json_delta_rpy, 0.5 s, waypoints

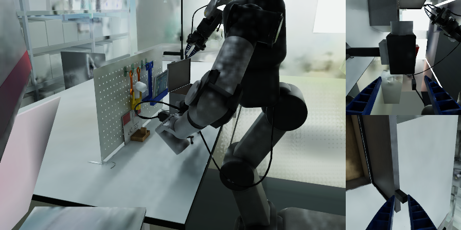R 376 -547 314, 58 -17 -80, 77 -20 60, 21. L 216 -5 155, -4 -100 1, 3 1 100, 72. Camera -49 1175 575, 27 -90 -34, -96 -29 0

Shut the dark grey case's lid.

{"right": {"position": {"x": -63.1, "y": 22.0, "z": -17.1}, "rotation": {"roll": -2.5, "pitch": -12.8, "yaw": 0.4}, "grip": 0.20}, "left": {"position": {"x": 0.1, "y": 0.0, "z": 0.7}, "rotation": {"roll": 0.1, "pitch": 0.0, "yaw": 0.0}, "grip": 0.72}}
